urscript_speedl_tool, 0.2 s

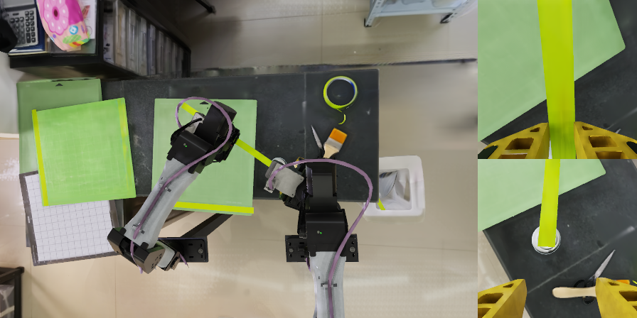R -38 856 -57, -40 85 33, 47 -12 87, 51. L -210 914 40, 10 98 14, 52 -17 84, 17. Camera 1055, -20 98 -2, 98 20 0

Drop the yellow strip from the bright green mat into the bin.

speedl(in_tool([0.018, -0.008, 0.034, 0.01, 0.05, -0.04]), a=5) # right
rq_move(115) # right
speedl(in_tool([0.000, 0.000, 0.000, 0.00, 0.00, 0.00]), a=5) # left
rq_move(220) # left
